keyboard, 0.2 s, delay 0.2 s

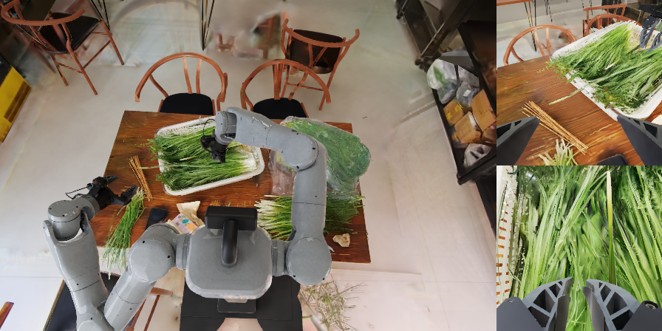R -125 1055 600, -34 94 -2, -26 -7 96, 16. L -433 961 433, 33 59 74, 91 3 -42, 79. Camera 1213, 2 88 47, 100 -2 0

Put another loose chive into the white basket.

R> d47 s34 k1 e3
